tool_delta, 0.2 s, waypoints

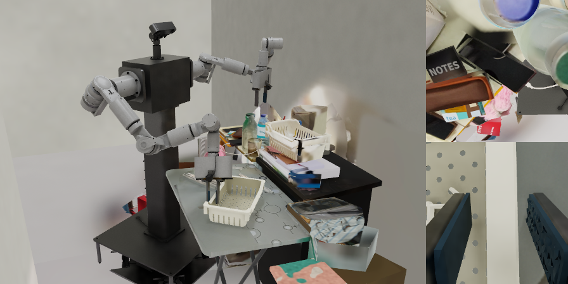R 0 804 1500, -1 87 -50, -93 17 32, 31. L 263 571 2205, -1 100 0, -54 -1 -84, 94. Camera 856, 0 34 94, 100 0 0

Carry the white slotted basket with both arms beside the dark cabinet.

R500499502500500500498 L500500500500500500500
